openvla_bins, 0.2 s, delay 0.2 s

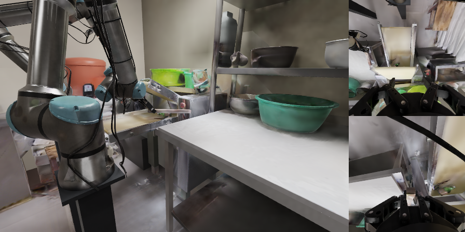R -126 -33 936, 60 62 51, -46 -26 85, 25. L -418 -441 1089, 38 74 56, -66 -21 72, 88. Camera 378, 0 -96 -29

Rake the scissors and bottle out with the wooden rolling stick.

125 126 128 129 124 126 0 128 128 128 128 128 128 255
